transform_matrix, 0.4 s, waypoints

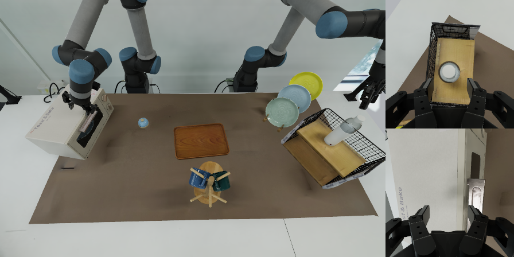R 478 -552 244, -10 -49 -87, 18 85 -50, 60. L 612 637 421, 29 18 -94, 51 -86 0, 52. Camera 1036 -45 901, -56 3 -83, 4 100 2
right matrix: -0.980 0.177 -0.095 0.478 0.201 0.848 -0.490 -0.552 -0.006 -0.499 -0.866 0.244; gripper: 0.060
left matrix: 0.807 0.513 0.293 0.612 0.480 -0.858 0.180 0.637 0.343 -0.004 -0.939 0.421; gripper: 0.052

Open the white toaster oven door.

right matrix: -0.980 0.175 -0.098 0.479 0.201 0.849 -0.489 -0.547 -0.002 -0.499 -0.867 0.215
left matrix: 0.807 0.513 0.293 0.611 0.480 -0.858 0.180 0.637 0.344 -0.004 -0.939 0.420
